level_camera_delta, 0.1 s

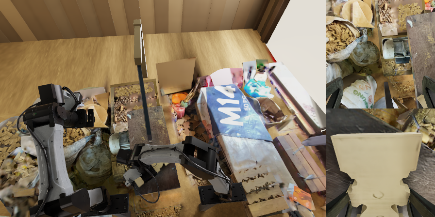R -99 899 242, 2 100 0, -60 1 80, 65. L -343 613 373, -5 88 48, 100 1 9, 98. Camera 916, -1 82 57, 100 2 0

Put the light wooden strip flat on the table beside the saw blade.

R500490500500500500482 L500500500
